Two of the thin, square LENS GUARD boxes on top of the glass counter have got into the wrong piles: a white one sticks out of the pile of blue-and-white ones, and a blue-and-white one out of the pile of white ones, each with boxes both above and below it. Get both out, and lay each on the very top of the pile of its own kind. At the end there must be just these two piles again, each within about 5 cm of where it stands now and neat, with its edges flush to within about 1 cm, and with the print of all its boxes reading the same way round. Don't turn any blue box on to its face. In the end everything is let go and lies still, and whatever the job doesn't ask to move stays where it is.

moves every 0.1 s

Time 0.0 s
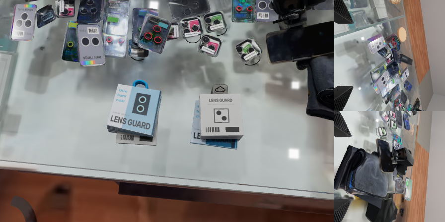C573 R596657296487558580599501515103e573646176 L405656314539557573588501452103e431651209

R497501500500496498500 L504501499501504502500
R494502501500493496500 L508502499501507504500
R486506501500484492500 L518507497502516508500e478493482
R479508502500477489500 L527509495504524511500e468489477
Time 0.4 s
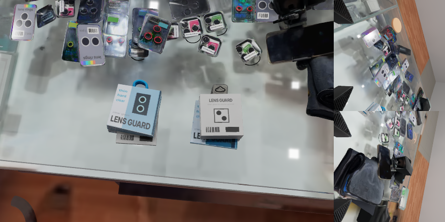C573 R592657297479558579595493531103e579643173 L411656315546557568578511439103e427650206

R476511501499473486500e545476482 L528515491503528515500
R474511501500470485500e550474489 L531516492504530516500
R475513500500469484500 L534514493505531516500e462483495
R474514500499470484500 L533514493505531516500e459480500
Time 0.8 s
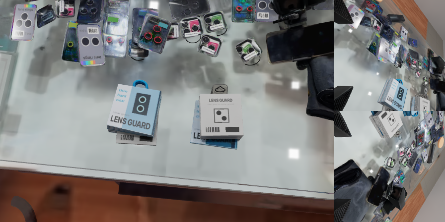C573 R581661297461563567570473566103e596634171 L425660313558564550542530414103e414645203

R474512502499470484500 L532515492504531517500
R474510503500469484500 L533514493504531516500
R475509504501469484500 L533511495505531516500
R475509504501469484500 L532510496506531516500e467477529
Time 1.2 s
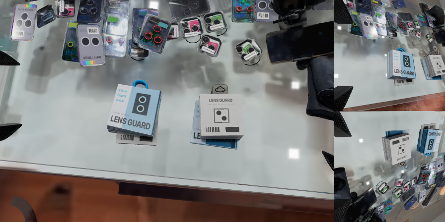C573 R570665298451572548528461587103e612626182 L439666310560575529493540409103e402638209

R475508504501470484500 L533509497506531516500e468474534
R476508504501470484500 L532511496506532517500
R475508505501469484500 L532509497506532516500
R476507506501469484500 L532507498506531516500
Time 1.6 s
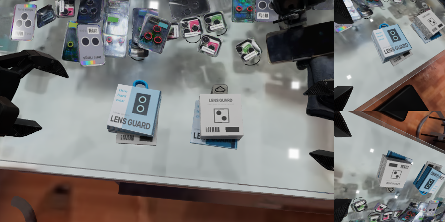C573 R560669298452583528480458589103e621619200 L452671308550586509446539425103e394630224

R476505507502469484500 L533506500507531516500e498482551
R475504508502469484500 L534506501508532515500e505483552
R473504509502469485500 L531506502508532516500
R472503510503470485500 L533505502507531516500
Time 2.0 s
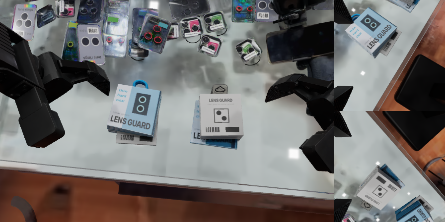C573 R551672299464593510435467568103e617621220 L465676306529596498412526461103e398626243

R472503510503470485500 L538503502507531514500e531493549
R471504508502469485500 L539504501507532514500e533489548
R472504508501469485500e477490556 L533504502507530515500
R472504508501469485500e476483555 L533503502507528513500
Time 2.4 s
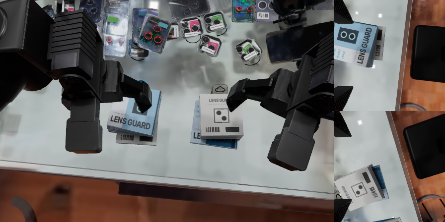C573 R540675300482598500407483532103e606622240 L478679305507600497400507503103e410624259

R477503508502471485500 L526501502505520508500e526487528
R477504508502473487500 L518500502503512505500e513484522
R483503506501481491500 L505498504502505504500
R489502504501488494500e490481523 L502498503
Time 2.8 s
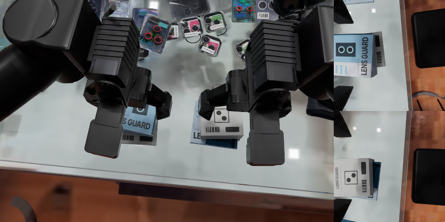C573 R532677302497600500400497500103e596618254 L484680306500600500402500519103e416621267

R496501502501495497500e500483513 Le496491505
R502499502 Le495491504
R502499501 L498498503
L499499501
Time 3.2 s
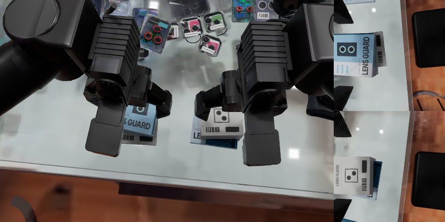C573 R532676302500600500400500498103e596614257 L484679306500600500402500519103e416619268

hold
hold
hold
hold
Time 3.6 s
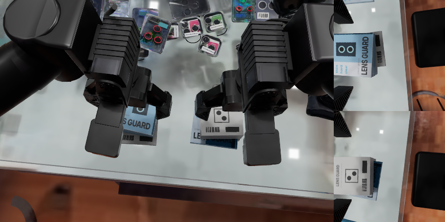C573 R532676302500600501400500498103e596614257 L483680306500600500402500519103e416619268

hold
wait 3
L501503504
L502507507
L502520508500501500500
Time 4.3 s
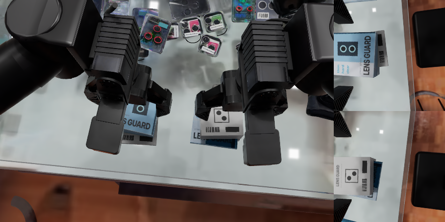C573 R532676302500600500400500498103e596614257 L484682308500600500402500519103e417618269

L503531508e505494507
L501536503e504495505
L496532504
L498522501
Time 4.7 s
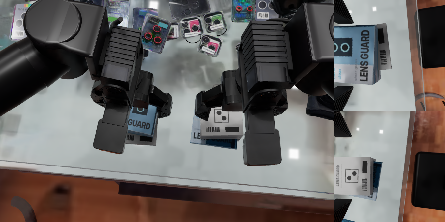C573 R532676302500600500400500498103e596614257 L484694310500600501402500519103e418618270

L501515497
L501508497
L500504497
L500501498499501500493
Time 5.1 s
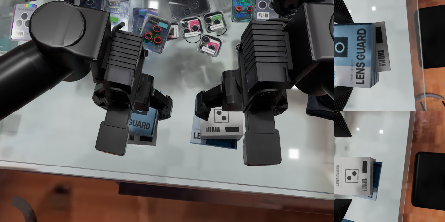C573 R532676302500600500400500498103e596614257 L484696310500600500402500520103e419619270

L500500498499501500493
L500499499500500500486
L501499499500500500489
L500499499500500500492e498495502
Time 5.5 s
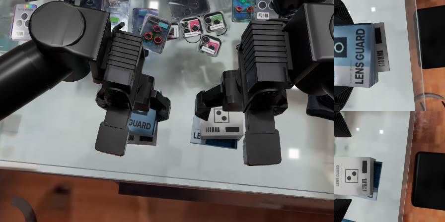C573 R532676302500600500400500498103e596614257 L484696309500600500402500520094e419619270

L499500500500500500494e498495502
L499500500500501500494
L499500500500500500494
L500500500500500500504
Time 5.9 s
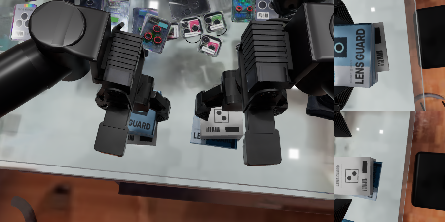C573 R532676302500600500400500498103e596614257 L484696309500600500402500520094e418617270

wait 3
L499494500500500500508
L499488500
R494501500 L484483504
R487501500e499486510 L468480507
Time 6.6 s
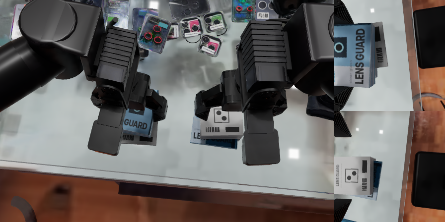C573 R530677302499600500400499498103e595614258 L481692309501600499402501521094e415616270

R470501501501501500500e490486516 L447486510
R461500504503501498500 L438493511
R443502502504501499500 L432498511
R435504501504502500500 L431498511
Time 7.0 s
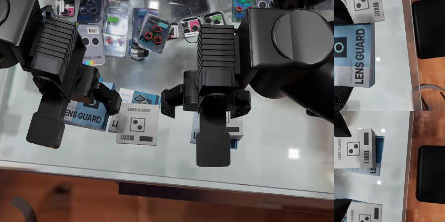C573 R513677303501600504400501502103e586612263 L457690311501600500402501521094e402610265

R432509500503502501500e455498520 L439498509
R433514500503502500500e452494519 L447498509
R448519502504501499500 L465499506
R456524500503501500500 L477498505
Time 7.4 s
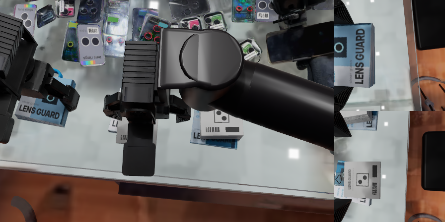C573 R490684304500600509400500505103e569612269 L439689313500600500402500520094e396606261

R477523499 L491498502
R488518497501501500500e488499502 L496499502
R497510500e497496503
R499503499
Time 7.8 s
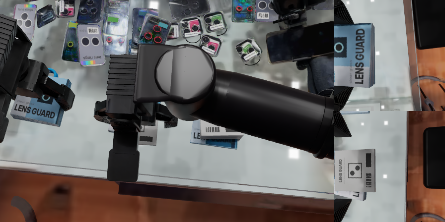C573 R486690303501599511400500507103e564613269 L437689313500600500402500520094e395605261

R498499499
R497499499
R498499499
R498499499
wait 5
R499504501
R498507501499499500500
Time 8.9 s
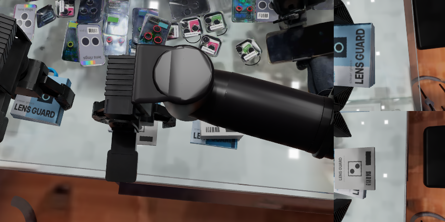C573 R485690303500599511400499507103e563613269 L437689314500600500402500520094e395605261

R499514501
R499518501500499499500
R501516499500499499495
R501511498500499499495
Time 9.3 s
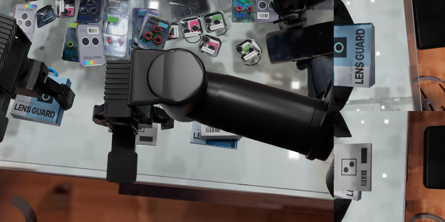C573 R484695303500599510400500505102e561614268 L437689314500600500402500520094e395605261

R501506500500500500490
R501503500500500500492
R501501500500500500489
R502500500500500500492
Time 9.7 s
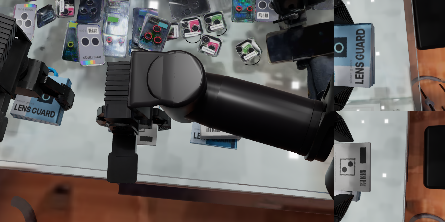C573 R484696303500599510400500505090e561614268 L437689314500600500402500520094e395605261

R502500500500500500486
R502500500500500499489
R502500501500500499492
R501500501500500500495
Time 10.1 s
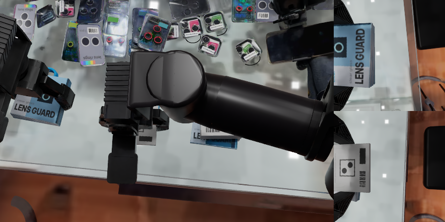C573 R484696303500599510400500505084e561614268 L437689314500600500402500520094e395605261

R501500501500500500495
R501500501500501500495
R501493500500500500509
R501485500
R508466502 L507500500
R517452504500498500500 L513500499
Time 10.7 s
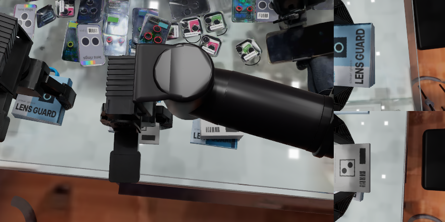C573 R487688303501600509400501504084e566612269 L439689314500600500402500520094e396606261

R540460509 L529501498
R559474510501497501500 L542502498
R568490510501498500500e556481491 L558503496
R561495509501498500500e548481490 L565503496
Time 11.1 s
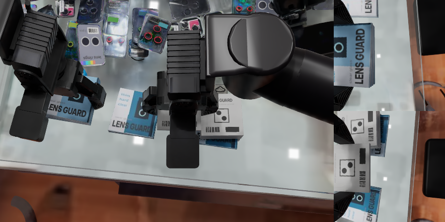C573 R509679307500600510400500500084e583605268 L456690314500600500402500519094e403609265

R543498505 L562502495
R528499503 L555501496
R510499500 L537501498
R504499500 L524501498
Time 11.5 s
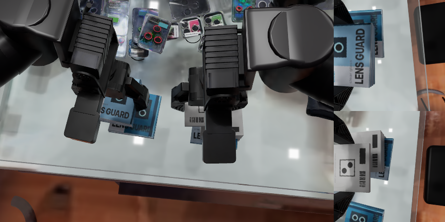C573 R519679308501599510400501500084e591602266 L475690314501600500402501520094e413613270

L509501500
L503500499
hold
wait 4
R506501498 L505501497
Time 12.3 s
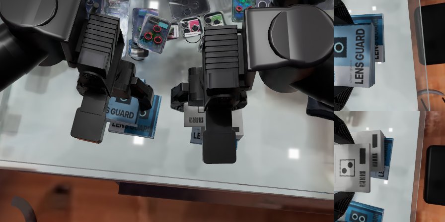C573 R519678308500599510400500500084e592602266 L476690314500600500402500520094e415614271

R512501496 L512502494
R521509494500499500500 L521510488
R525517492 L525518484499502500500
R519519494 L517519487
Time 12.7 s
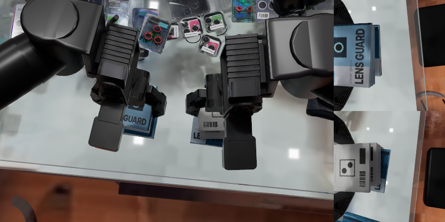C573 R526682307500599511400500499084e597602263 L483694310500600500402500521094e418616271

R507517496 L508516494
R500510498500500500520 L500510499500499501514
R499505498500500500520 L501505497500500500509
R499501499500500500516 L501502497500500500508
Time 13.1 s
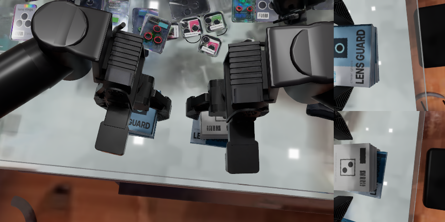C573 R527685306500599511400500499100e598604262 L484697310500600501402500521101e419618271

R500501500500500500507 L500502498
L500502499
L499502499
L499502499
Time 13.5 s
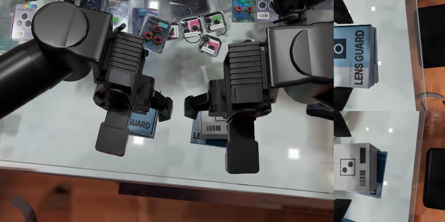C573 R527685306500599511400500499104e598604262 L484697310500600500402500521104e419618271

hold
hold
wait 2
R500505500498500500500
R500510499496500500500
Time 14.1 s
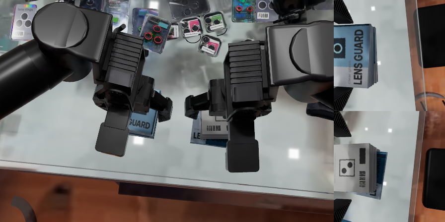C573 R528686306500600509400500499104e597604262 L484697310500600500402500520104e419618271

R499517499494500500500
R499522499493499500500
R499517499494499500500
R500510499496500500500
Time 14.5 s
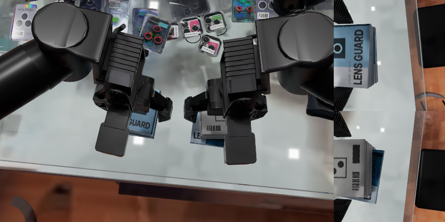C573 R528693306500600501400500498104e592605264 L484698310500600500402500521104e419618271

R499504500498500500491
R499502499499500500491
R498499499500500500485
R499498499500500500489
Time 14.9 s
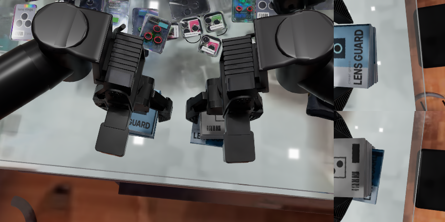C573 R527694306500600500400500498092e591606264 L484698310500600500402500521104e419618271

R499497499500500500484
R500497500500500500488
R501498501500500500492
R501499501500500500494
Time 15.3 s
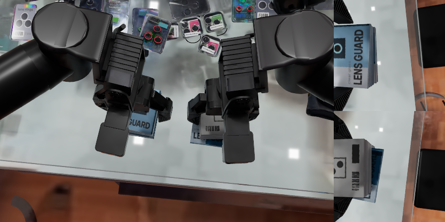C573 R527693306500600500400500498084e592605264 L484698310500600500402500521104e419618271

R501499500500500500494
R501499500500500500494
R501493501500500500508 L500492500
R500487501 L501484500
R514484496 L502476501
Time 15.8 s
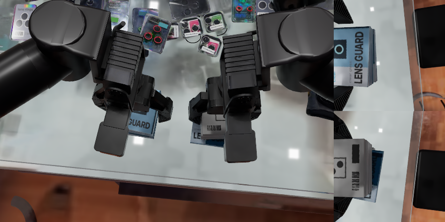C573 R528691305500600499400500497084e594604264 L484694309500600499402500521104e419617271

R528483492 L503473502
R550489485 L522479499501499500500
R560493481 L540485495501497500500e522495511
R566497479 L563492487500497499500e537500513
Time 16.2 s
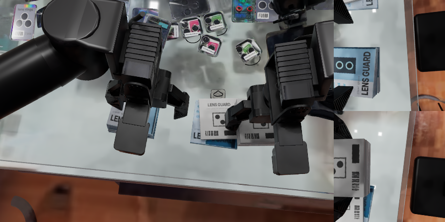C573 R548687299500600500400500497084e608600255 L495688308500600499401500516104e424616273

R563499479 L570495486501497500500
R552499482e528496467 L569498485500498500500
R542499485e520498472 L564498485500498499500
R525500490 L545498490
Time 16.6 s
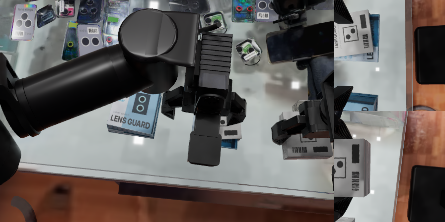C573 R568687293500600500400500498084e619598243 L520687303500600500401500512104e441618277

R517500494 L532498492500499500500e524489507
R506499498 L514499498e511487508
R502499500 L504497503
L500498503
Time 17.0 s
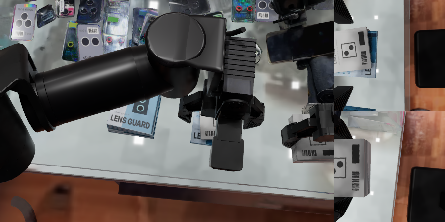C573 R571687292500600500400500498084e621597241 L525687302500600499401500511104e446615278

L500499501
L500498501
hold
hold
